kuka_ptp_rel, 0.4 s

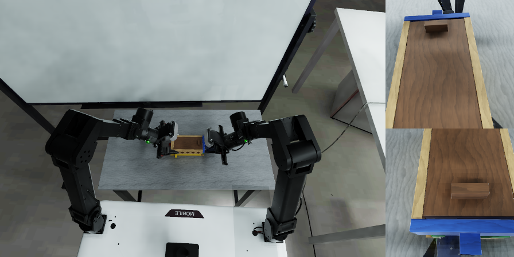R joints 16 115 57 -18 -47 -70, 301 -83 -8, -8 75 -66, 100 6 -4, 0. L joints -19 112 54 -4 48 56, 317 49 8, 3 -81 -59, -100 -4 0, 72. Camera -86 -24 817, 51 1 -86, 4 -100 1

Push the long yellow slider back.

R: PTP_REL {A1 -3.63, A2 -2.61, A3 2.32, A4 -8.47, A5 -0.83, A6 -4.71}
R: GRIP(30.3)
L: PTP_REL {A1 0.38, A2 0.29, A3 -0.67, A4 1.55, A5 1.11, A6 0.29}
L: GRIP(86.2)
